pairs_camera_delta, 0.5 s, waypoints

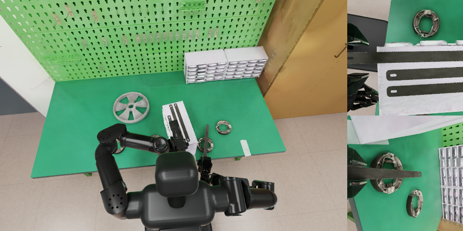R 214 293 1371, 15 -47 87, 99 13 -10, 23. L 36 197 1187, 5 34 94, 97 -26 4, 46. Camera 1371, -2 -52 -85

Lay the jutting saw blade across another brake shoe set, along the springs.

R: position x=+0 y=+1 z=+0 rotation rx=-0.1 ry=-0.3 rz=-0.4 grip=-23 | L: position x=+1 y=+3 z=-1 rotation rx=-1.1 ry=-1.1 rz=-1.1 grip=-1
